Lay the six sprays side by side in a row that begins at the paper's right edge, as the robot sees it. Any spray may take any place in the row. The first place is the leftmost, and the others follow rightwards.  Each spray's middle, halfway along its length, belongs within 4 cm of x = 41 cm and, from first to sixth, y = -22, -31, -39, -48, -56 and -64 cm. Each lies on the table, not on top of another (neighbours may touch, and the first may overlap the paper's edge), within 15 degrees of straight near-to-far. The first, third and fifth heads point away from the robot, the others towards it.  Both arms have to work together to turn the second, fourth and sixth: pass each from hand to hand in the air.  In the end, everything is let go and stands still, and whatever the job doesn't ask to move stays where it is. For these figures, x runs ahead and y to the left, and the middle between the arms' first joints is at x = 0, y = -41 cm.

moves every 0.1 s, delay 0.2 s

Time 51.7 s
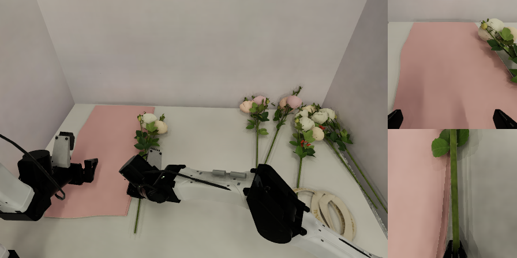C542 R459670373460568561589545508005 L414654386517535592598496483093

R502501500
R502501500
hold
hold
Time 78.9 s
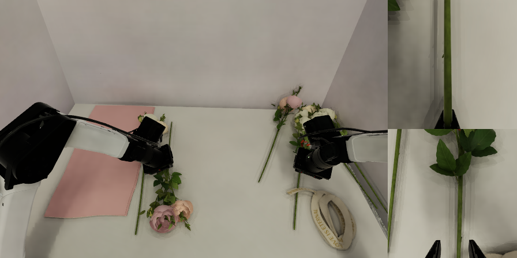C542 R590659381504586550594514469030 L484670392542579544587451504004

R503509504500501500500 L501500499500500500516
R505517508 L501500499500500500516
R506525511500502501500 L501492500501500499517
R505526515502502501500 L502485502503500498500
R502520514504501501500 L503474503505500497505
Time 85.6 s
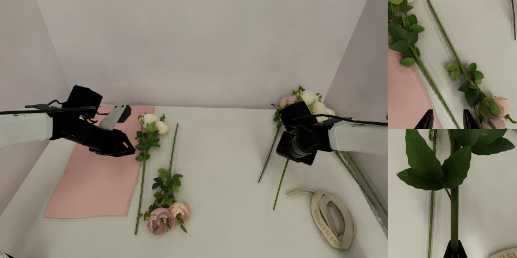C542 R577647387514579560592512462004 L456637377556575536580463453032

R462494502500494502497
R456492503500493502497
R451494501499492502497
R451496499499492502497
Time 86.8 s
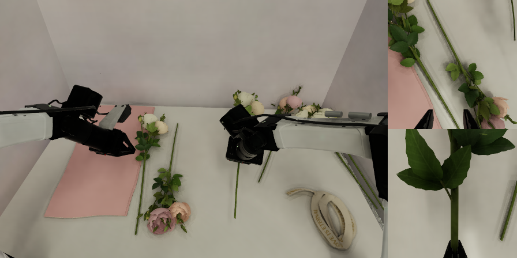C542 R535649386498582558599512488004 L456636377556575536580463453032

R451497496497491502497
R451498495496491501497
R452502494496490501497
R453506494496490501497
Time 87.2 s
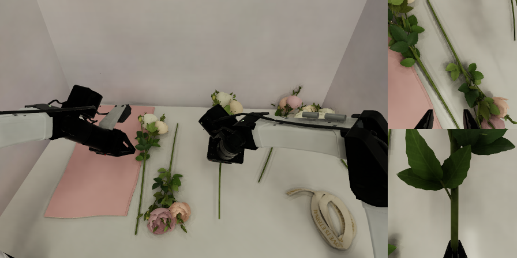C542 R520649385492582556599513496004 L456636377556575536580463453032

R463508493496492500497
R471519494497493500497
R478526495497494500497
R484526497498495500497
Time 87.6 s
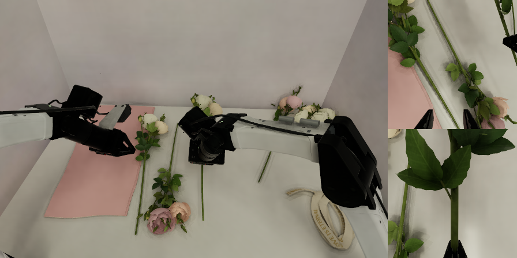C542 R507652384488584554599513502004 L456636377556575536580463453032

R485525500499496502497
R487520501500497503497
R487516501501497504497
R490515500501497503497
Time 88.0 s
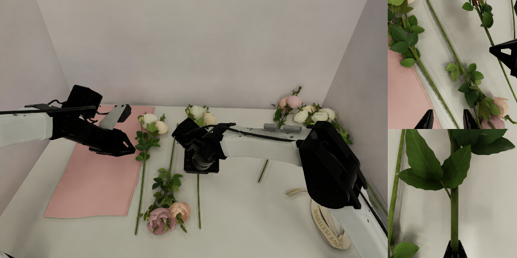C542 R505661384489585551599511504004 L456636377556575536580463453032

R492518498500497502497
R494515497
R494513497
R495511497
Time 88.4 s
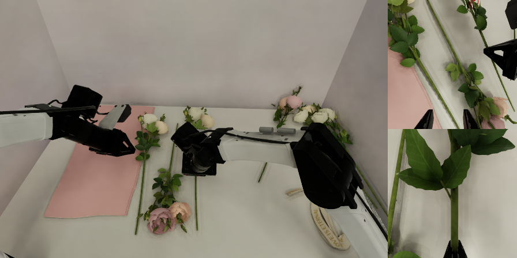C542 R504665384487584552599512504004 L456636377556575536580463453032

R495512498
R496514497
R496515497
R496512496
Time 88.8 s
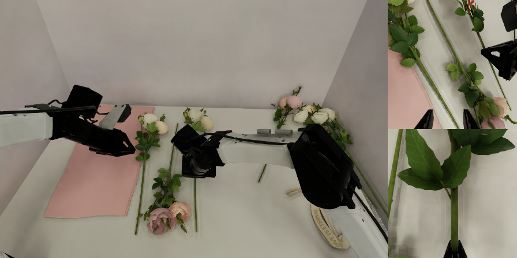C542 R504667384487584552599513504004 L456636377556575536580463453032

R496508497
R496505497
R496504497
R496504497
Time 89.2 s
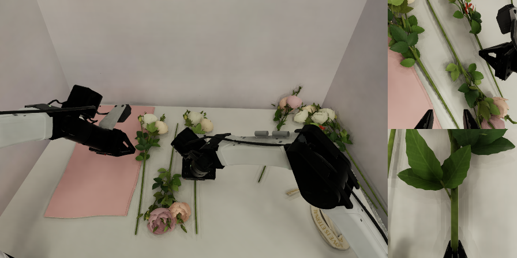C542 R504669384487584552599513504004 L456636377556575536580463453032

R496505497
R497504497
R498504497
R499503498
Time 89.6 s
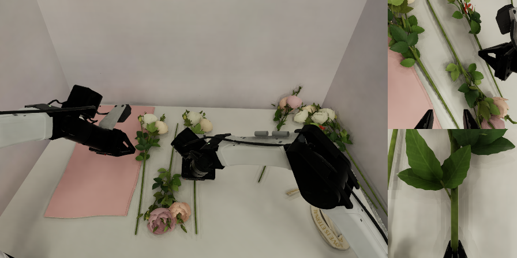C542 R503669384486584552599513505004 L456636377556575536580463453032

hold
hold
hold
hold
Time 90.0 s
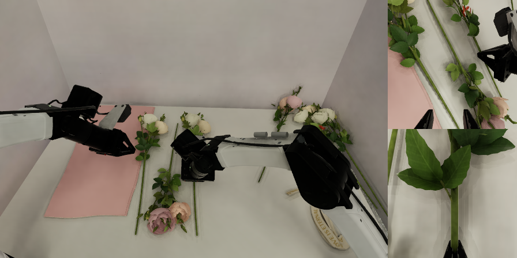C542 R503670384485585551599514507004 L456636377556575536580463453032

R501500500500501500517
R501500500500501500517
R501499500500501500515
hold
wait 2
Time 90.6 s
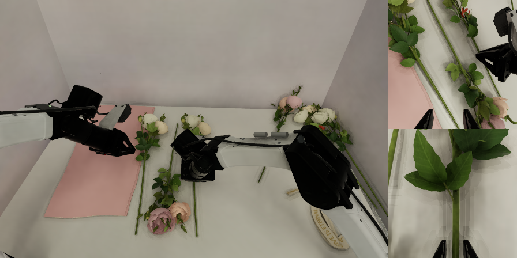C542 R502670384485585551599514507020 L456636377556575536580463453032

hold
R500491501501500501500
R498483502502500502500
R497471503504500504506
R496460504505500506506
R499447504506501507506
R502434504507501508500
R514431507507504507500
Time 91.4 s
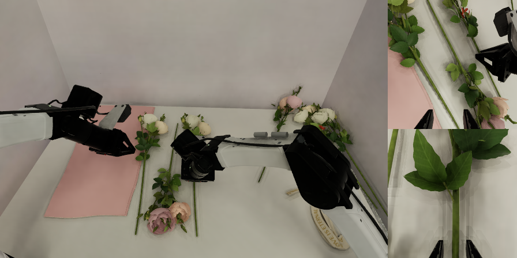C542 R503669383485584551599514507026 L456636377556575536580463453032

R528436510506506505500
R531451509504506502500
R540467513503508500500
R546476517503510499500
